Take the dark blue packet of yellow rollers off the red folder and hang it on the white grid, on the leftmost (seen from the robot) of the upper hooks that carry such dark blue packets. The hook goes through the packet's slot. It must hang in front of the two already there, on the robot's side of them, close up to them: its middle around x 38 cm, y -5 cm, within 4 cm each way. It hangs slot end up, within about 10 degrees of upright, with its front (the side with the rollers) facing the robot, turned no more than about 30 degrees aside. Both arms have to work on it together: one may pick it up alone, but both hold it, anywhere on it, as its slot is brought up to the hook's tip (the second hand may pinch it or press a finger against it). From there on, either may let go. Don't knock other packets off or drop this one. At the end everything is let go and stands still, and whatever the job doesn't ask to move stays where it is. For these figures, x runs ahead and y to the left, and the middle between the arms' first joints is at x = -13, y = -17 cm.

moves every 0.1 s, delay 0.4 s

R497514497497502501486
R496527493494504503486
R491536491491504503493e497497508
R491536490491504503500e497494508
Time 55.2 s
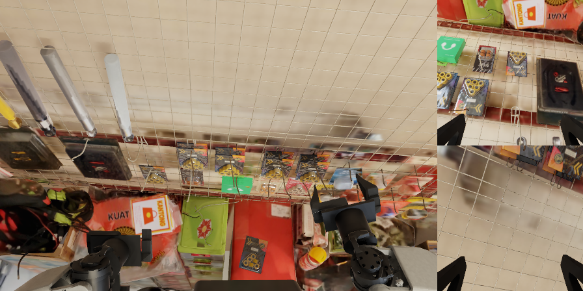C561 R565681330498536593406530486089e665704270 L449705307506581558400506501089e352701241

R493532490493505503500
R494517492497503502500
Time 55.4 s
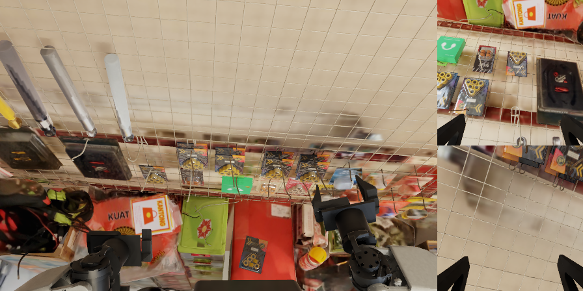C561 R565685330501540592405528489074e664705271 L449705307506581558400506501089e352701241

R494521493495503502500
R494530492493504503500e497494507
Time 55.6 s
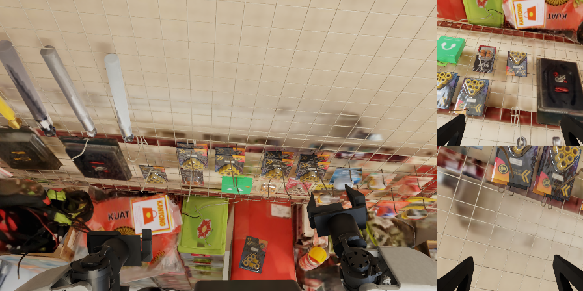C561 R563695328502548588404524489075e663705273 L449705307506581558400506501089e352701241

R492534491492504503500e497490506
R495516494497503502500
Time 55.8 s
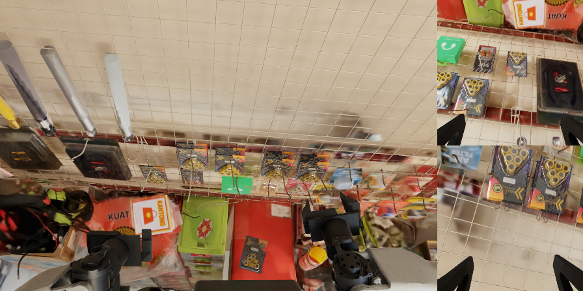C561 R562698326503550587403523491075e663705275 L449705307506581558400506501089e352701241

R495515495498503502500
R494525494495504503500
